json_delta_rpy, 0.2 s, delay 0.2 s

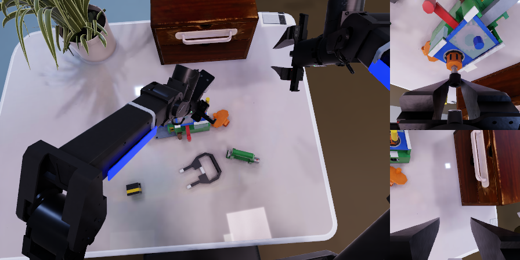R 526 -300 273, 53 28 -80, 85 -19 50, 46. L 478 -78 154, 36 -37 -86, 73 69 2, 20. Camera 206 -40 759, 30 -3 -95, -16 -99 -2

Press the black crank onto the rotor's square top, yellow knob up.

{"left": {"position": {"x": 0.4, "y": -0.8, "z": 1.3}, "rotation": {"roll": -0.1, "pitch": -0.2, "yaw": 0.0}, "grip": 0.08}}
